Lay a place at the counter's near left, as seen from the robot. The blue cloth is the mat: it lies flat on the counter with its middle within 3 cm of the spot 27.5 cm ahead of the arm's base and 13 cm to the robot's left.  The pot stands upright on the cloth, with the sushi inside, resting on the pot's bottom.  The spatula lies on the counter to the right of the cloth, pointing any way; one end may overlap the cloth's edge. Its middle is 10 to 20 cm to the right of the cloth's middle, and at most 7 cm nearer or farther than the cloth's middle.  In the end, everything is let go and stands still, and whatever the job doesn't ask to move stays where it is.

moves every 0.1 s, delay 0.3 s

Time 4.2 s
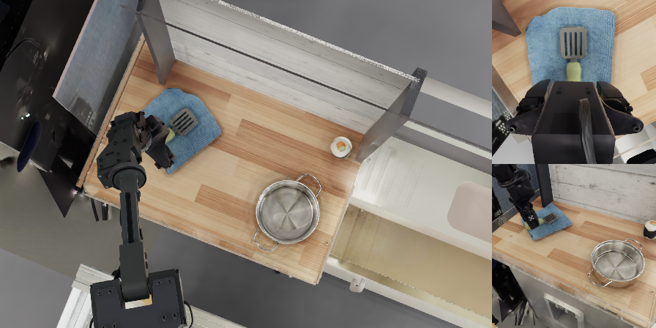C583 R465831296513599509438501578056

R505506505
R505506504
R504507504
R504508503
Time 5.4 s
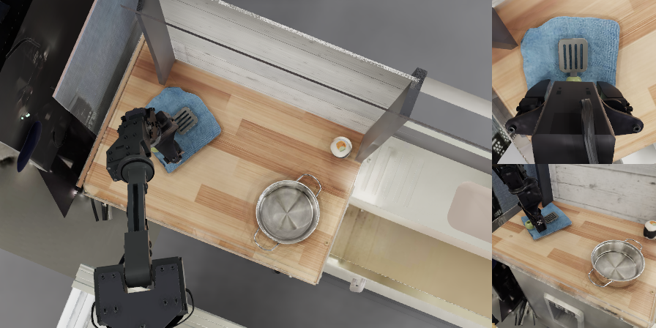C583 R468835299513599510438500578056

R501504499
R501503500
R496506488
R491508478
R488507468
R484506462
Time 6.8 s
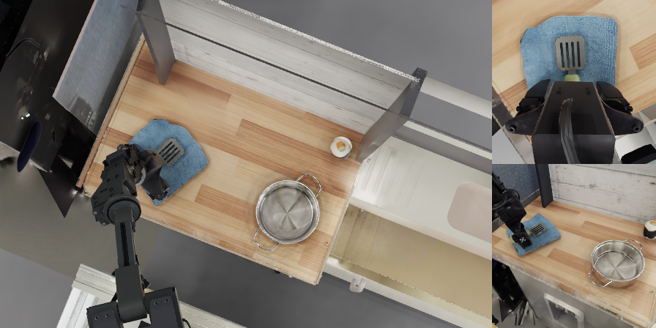C583 R463835285514598514438498578056

R497500500500500501460
R497500500500500501460
R498500499500500501477
R498499500500500501477
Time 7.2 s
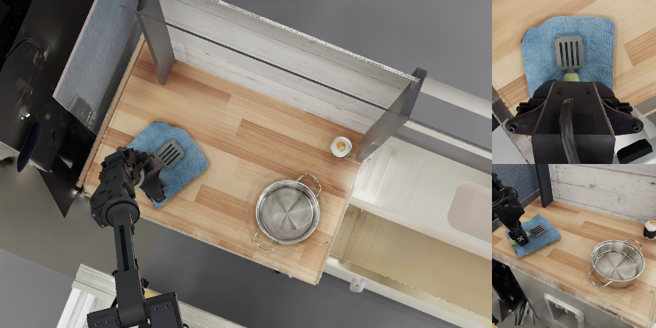C583 R463834284514598512438500578042

R497499500500500501477
R496483500
R495467501500499501490
R496476501
R498492501
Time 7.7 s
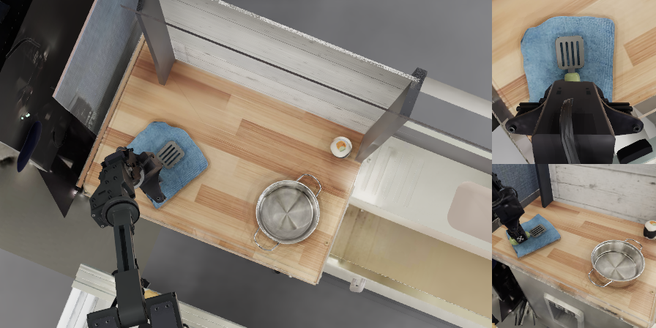C583 R463833284515598511438501579023

hold
hold
hold
hold
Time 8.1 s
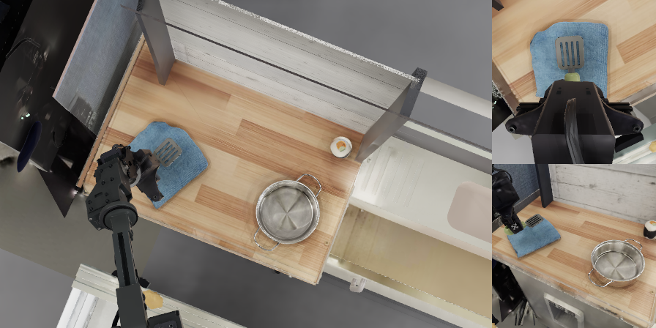C583 R462826284514598512438500578023

hold
hold
hold
R512500497
R525500494
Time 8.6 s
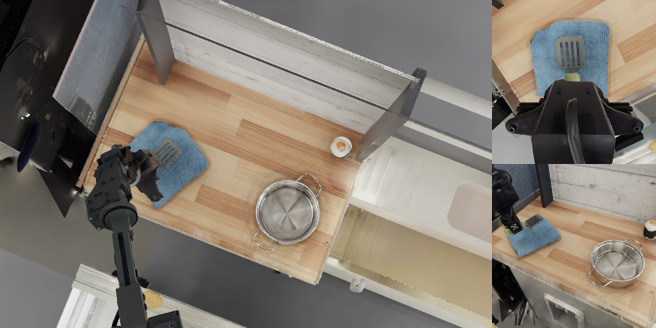C583 R462826284514598512437499578023

R535500492
R539500492500503500490
R539499492500504500490
R539501492501504500490
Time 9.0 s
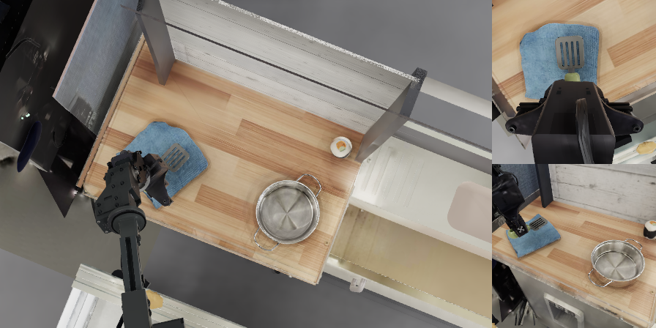C583 R467826281514599510435501576023

R539503491501503500490
R539504491501504500490
R526502494501504500490
R517510496500503500490
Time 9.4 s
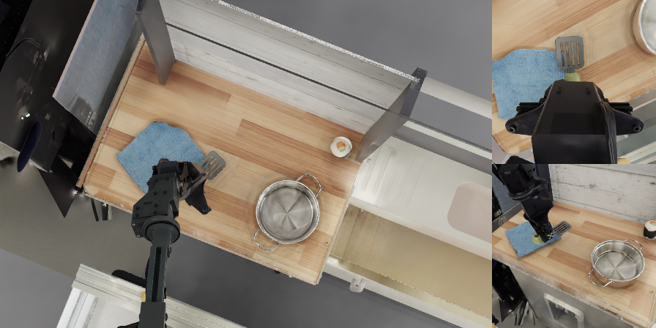C583 R481826278513599510435501576023

R514516497
R513517496
R509517494498503500490
R506515495498503500490
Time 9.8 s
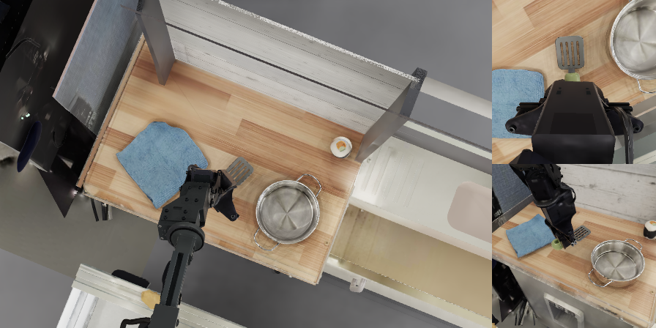C583 R490828277514598512436499577023

R504513495
R503511496
R503509496
R502503500499500500514
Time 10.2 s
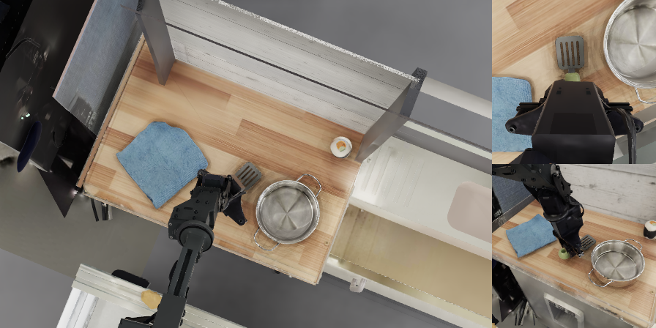C583 R492833275513598511437500578023

R499500503499499500513
R499501501499500500514
R500501500500500500505
hold
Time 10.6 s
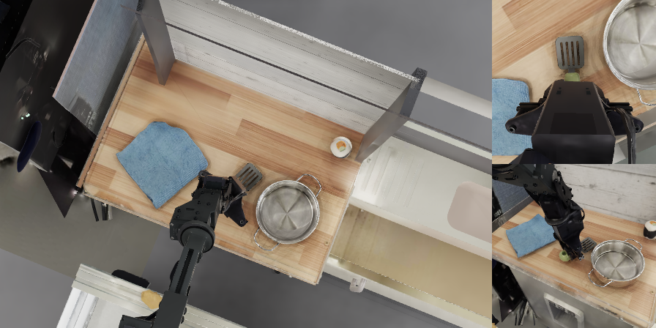C583 R492835275513598512438499578029

hold
hold
hold
hold
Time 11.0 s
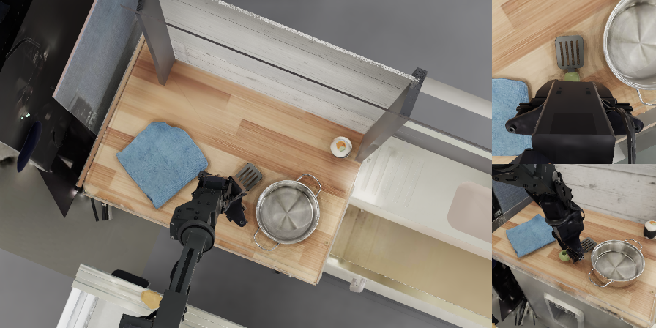C583 R492835275513598512438499578038

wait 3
R500489500
R500477500
R513471495501503500495
R525469490502505500495
R533480484502508500500
R536491482502510500500
R533496482500510500500
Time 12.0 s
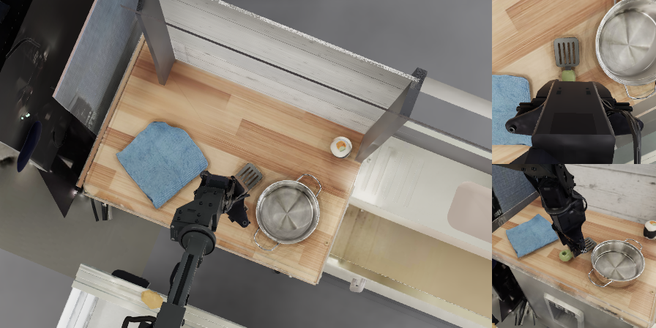C583 R495828274513599509437501578036

R531497482500509500500
R527497484500507500500
R523498487501507500500
R519498490501506500500
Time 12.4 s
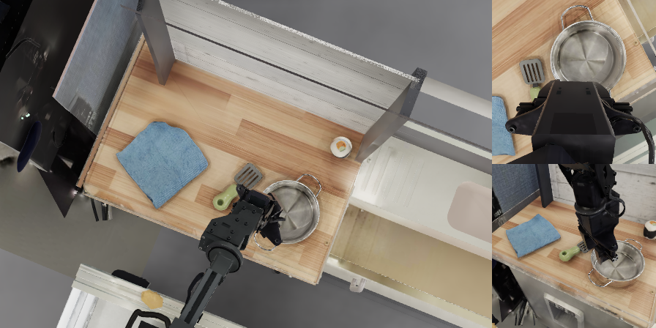C583 R507825267514599509444501583034

R513499493500504500500
R510499494500503501500
R509500495500503502500
R509500495500503502500
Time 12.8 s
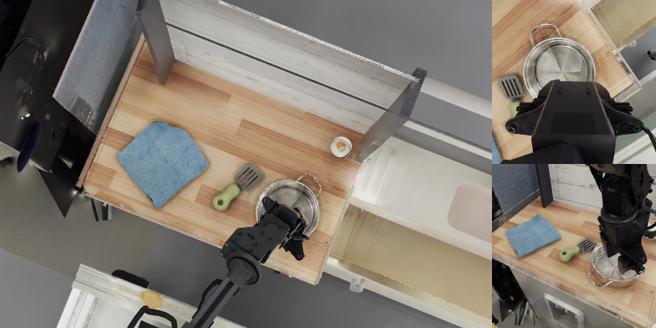C583 R515824263515599508450501587034

R508500496
R508500496500503501500
R508500495500503501500
R504499497
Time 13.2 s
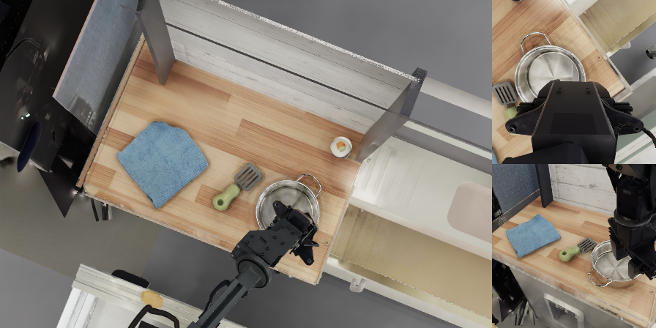C583 R518824261514599508452500588034

R500499499500501499500
hold
hold
hold
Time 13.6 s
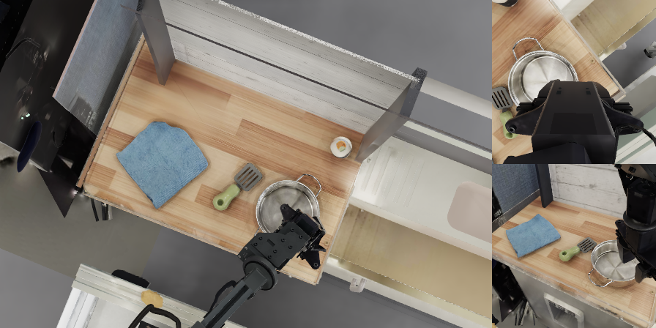C583 R520824260514599507453500589034

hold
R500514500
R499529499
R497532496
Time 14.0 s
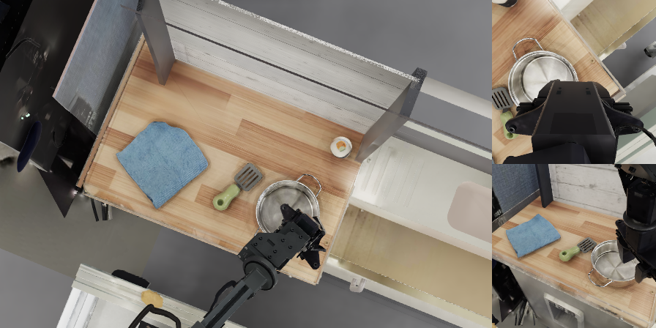C583 R520824260514599507454500589034

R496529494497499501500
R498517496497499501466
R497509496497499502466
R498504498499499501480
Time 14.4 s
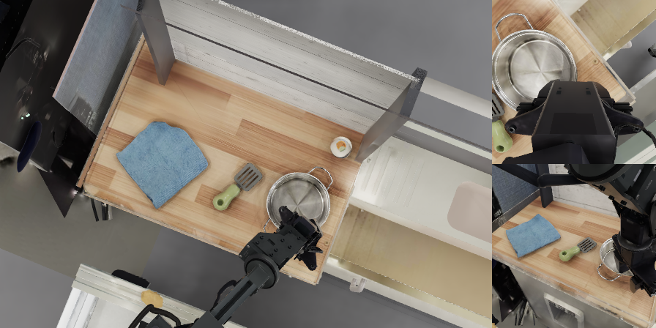C583 R520832260515599508455499589034

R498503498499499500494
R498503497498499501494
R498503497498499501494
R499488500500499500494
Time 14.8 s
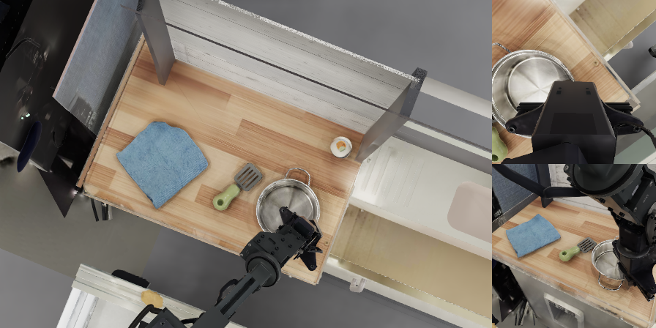C583 R520835260515599508456500590006

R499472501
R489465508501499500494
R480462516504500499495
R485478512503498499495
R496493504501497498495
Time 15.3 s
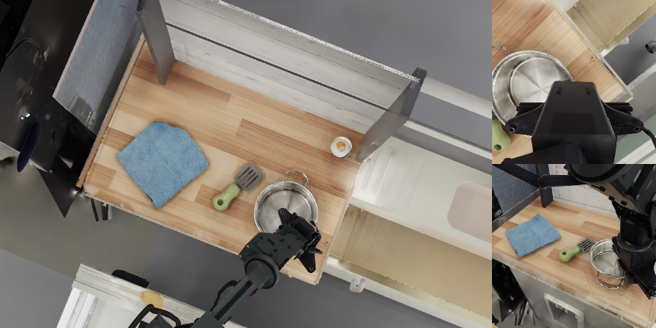C583 R519830259513599506456501590006

R501502497
R501502498499499500495
hold
hold
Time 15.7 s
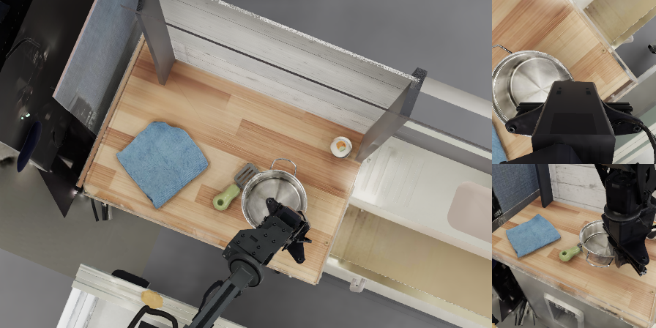C583 R515823262514599508455499589005

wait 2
R489500504
R478501508
R469500513
R464498516501497500495
R465498515501497500495
R465498515500496499495
R464498515500497499495
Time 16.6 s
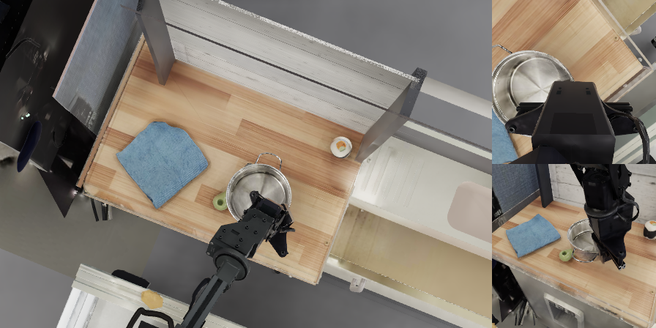C583 R507824265514599507457500590005

R464499514500497500495
R463499514500496500495
R463500515500497500495
R464500515500497500495
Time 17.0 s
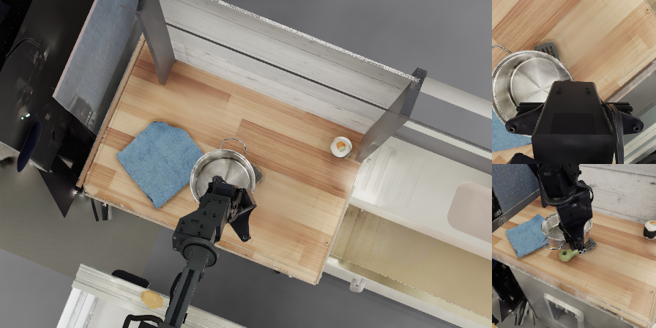C583 R494823271514599507457500590005

R464506514499497500495
R466510513500497500495
R471510511499497500495
R480513507
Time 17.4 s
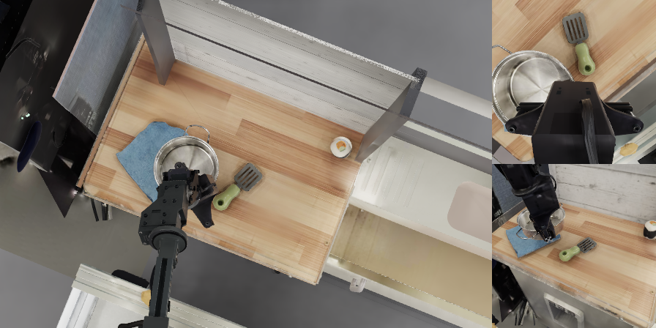C583 R481823276514599507456499590005

R489516504
R494514502
R497512500
R498511498500499499495
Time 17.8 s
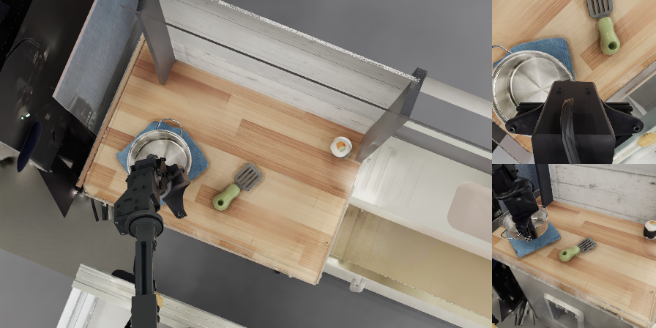C583 R472828279514599505455502589005

R497509498
R497508498499498500495
R498508498
R499503500499500500526
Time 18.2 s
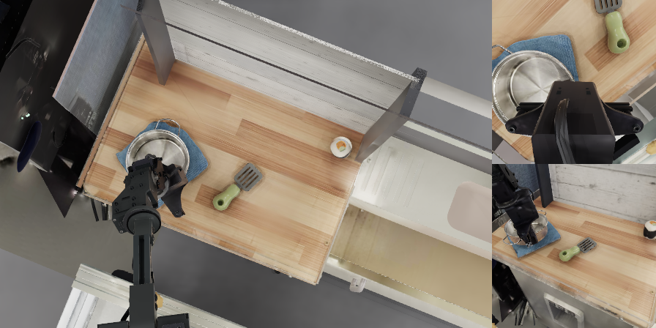C583 R472832279515599506455502589005

R500499501500501500526
R500499501500500501521
R500499501500500501506
hold
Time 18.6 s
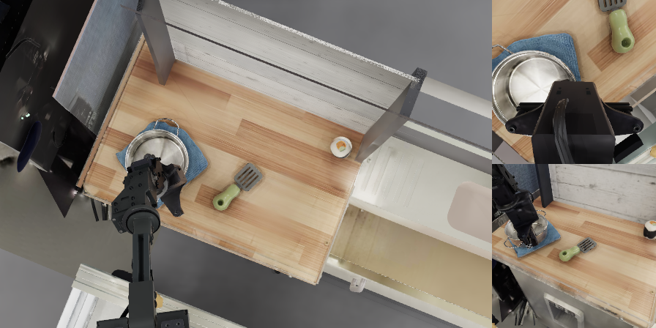C583 R471833279515599507454501589020

hold
hold
hold
hold
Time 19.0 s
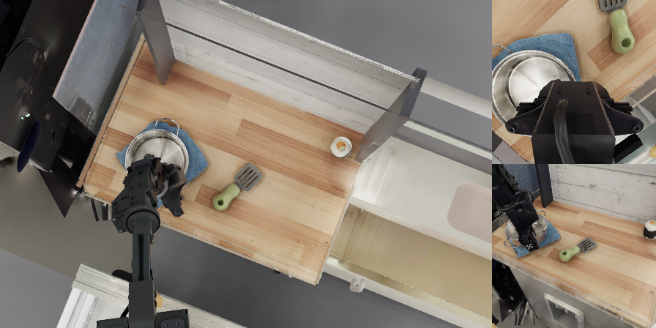C583 R471833279515599507454501589033

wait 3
R499488500
R500477500
R513476504502501499518
R526479507503501498518
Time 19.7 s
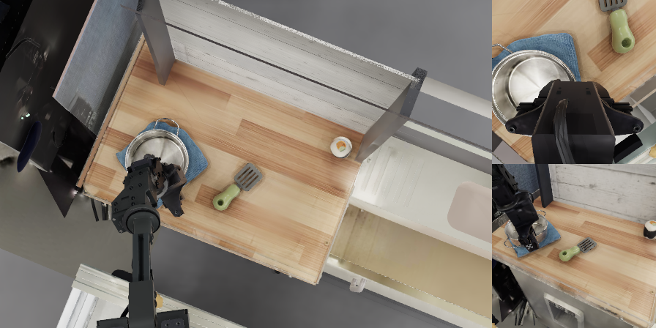C583 R471833279515599506454501589033

R529484505502503497510
R533491505502504497500
R537497505501503497500
R540499505501504496500
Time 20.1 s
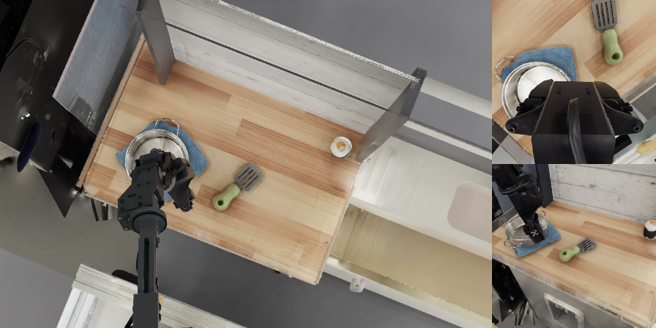C583 R474826281515599507452501588050

R541500506502504496500
R541503505501504496500
R540502505501504496500
R540503505501503496500
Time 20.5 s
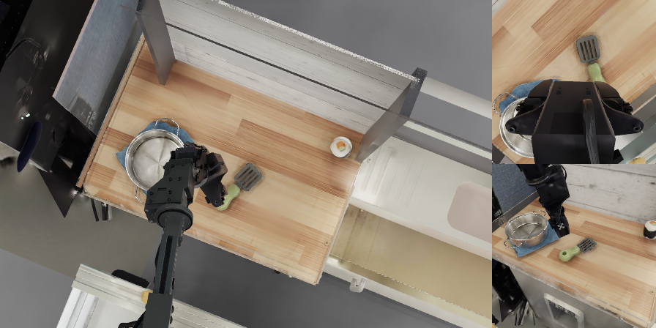C583 R488823283518598508456501590051

R541503506501503495500
R539503504500503496500
R539503504500503496500
R538503504501503496500
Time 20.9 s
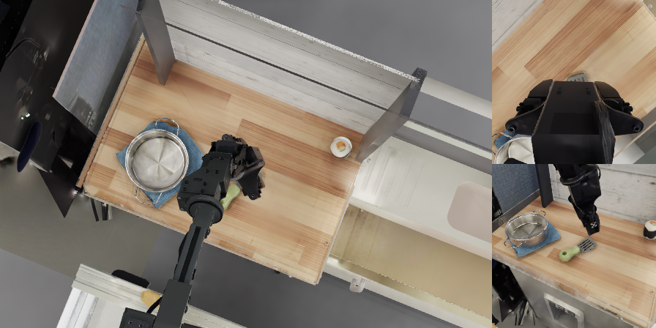C583 R502823286523597510459500591051

R533503503501502497500
R522502500
R518502500500501498500
R517502502
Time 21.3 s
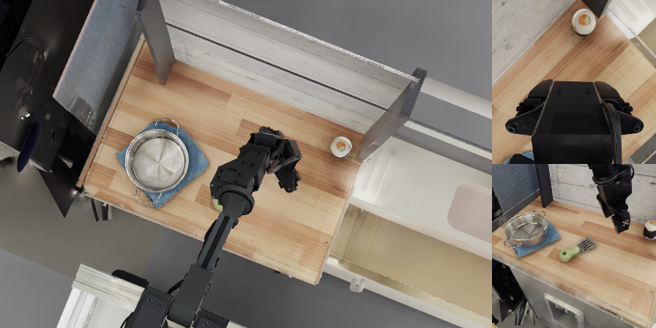C583 R516824288527596511461500592051

R517503501500500498500
R515503501
R512502500499501498500
R510502500
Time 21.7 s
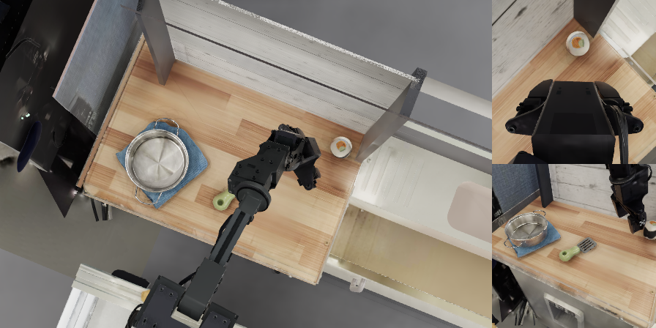C583 R522824289529595512461501592051

R504501499
R499500498500501500500
R496499498500501501500
R497499499
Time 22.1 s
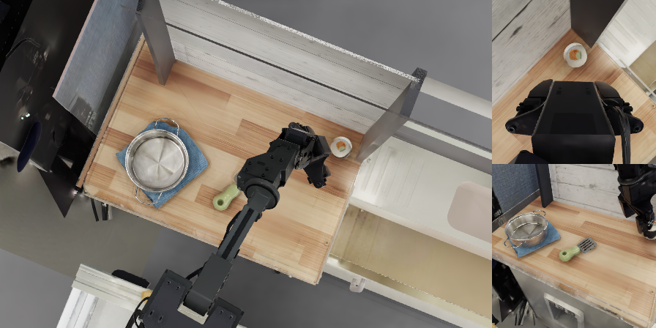C583 R525824290530595512461501592051

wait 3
R509509503
R519518508
R520522508
R519524504
R516520504
R515517503
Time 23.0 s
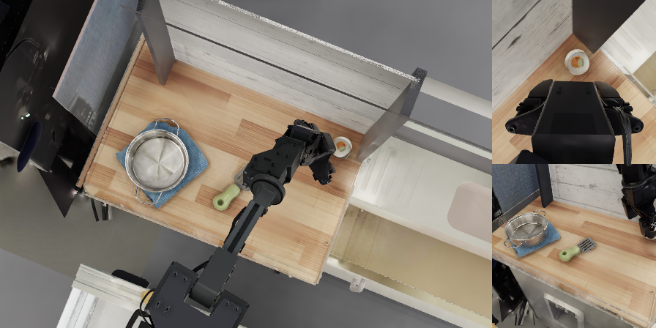C583 R528828292530595512461501592051

R510511502500500500460
R505506500500501500460
R503502500501500500463
R502501500501500500478
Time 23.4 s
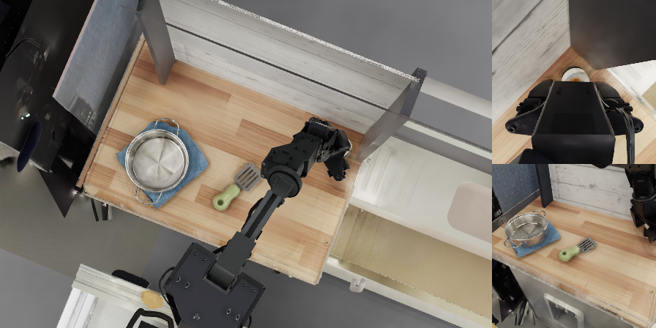C583 R534834293530595511461502592044

R502501500500500500478
R502502500500501500478
R494486497
R486470495
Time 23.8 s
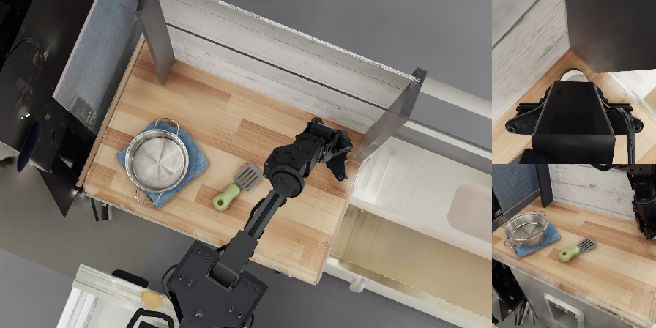C583 R534835293530595512461501592023

R472462493500500500490
R459462492
R474477498
R494491504502498499490
R503499504
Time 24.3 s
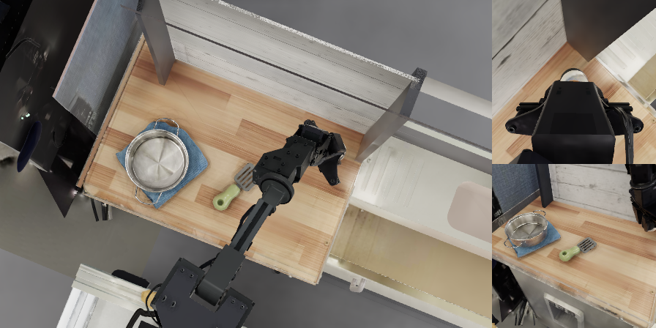C583 R529825290530595511463501593023

R503501501
hold
hold
hold
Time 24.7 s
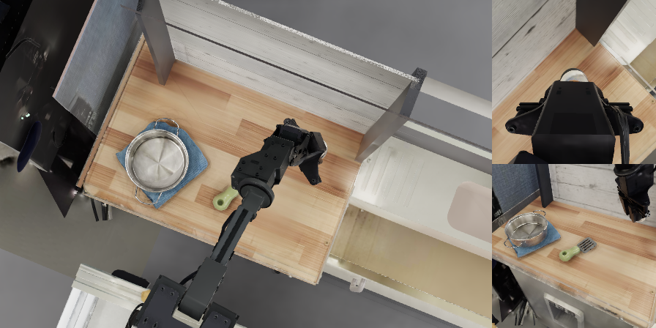C583 R523821291530594513461500592023

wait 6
R487499500500499500490
R476499499500497500490
R466500499500494500490
R459496502501491499490
R460495502500491499490
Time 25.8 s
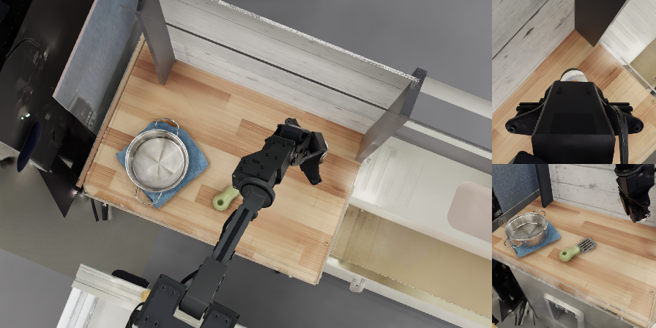C583 R523822291530595512462500593023

R460496501500491499490
R459496501501490499490
R459496501501490499490
R459496501501490499490
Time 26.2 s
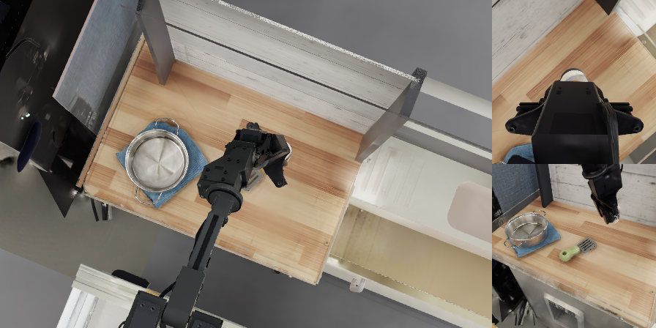C583 R509822290528595513456501590023

R459497500500490499490
R459497500500490499490
R458496501501490499490
R458497499500490499490
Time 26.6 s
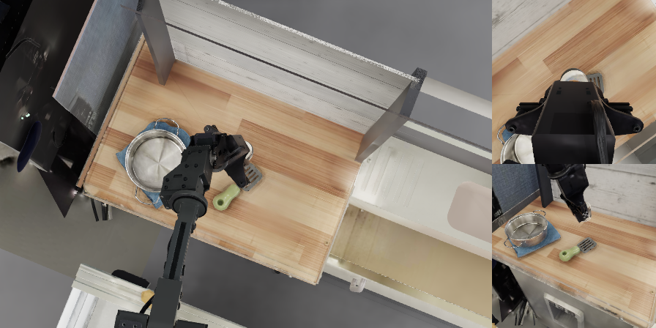C583 R494821290527595516447500585023

R458497498500490499490
R461505497500491499490
R463513498500493499490
R469514498500494499490
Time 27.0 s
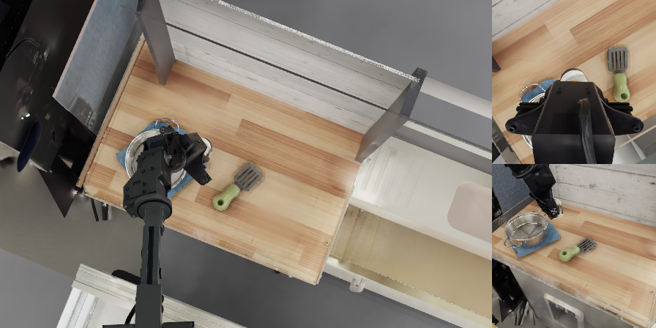C583 R479821291525595520439499579023

R481519497499495499490
R491521498499497500490
R497518498
R497515497499498499490
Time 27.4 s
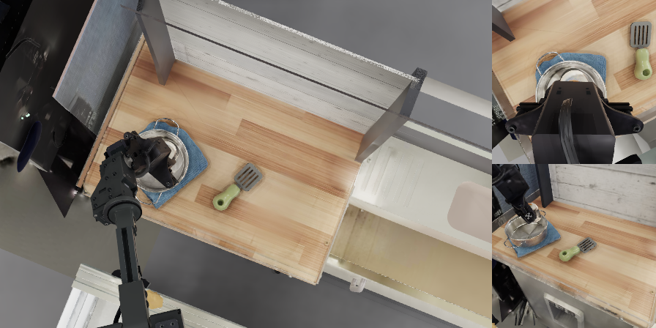C583 R468824290525595521435500576022

R497512497499497498490
R496511497499497498490
R496510497
R496508497
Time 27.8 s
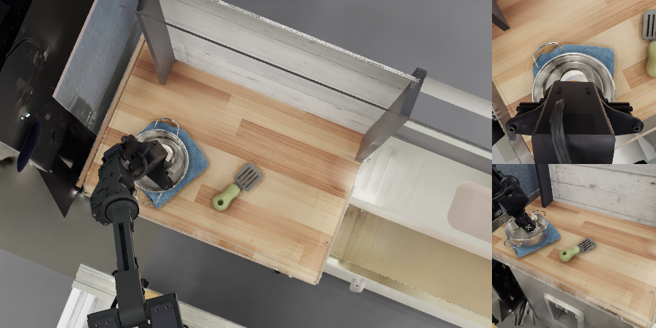C583 R467830289525595520434501575022

R498501499500498500514
R500496502501499500513
R500497501501500501513
R499498500
